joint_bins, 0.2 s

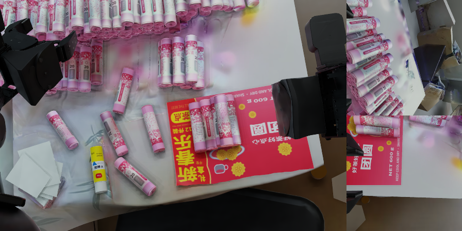R joints -42 -75 75 -120 -115 37 -36, 328 -237 130, 22 24 -95, 19 -96 -20, 50. L joints 9 15 5 -132 -1 65 -24, 482 260 217, 81 -21 -54, -29 -96 -6, 105. Camera 141 -197 852, 22 28 -94, 6 -96 -27

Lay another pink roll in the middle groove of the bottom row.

128 128 128 128 128 128 128 121 136 128 114 131 152 114 167 255
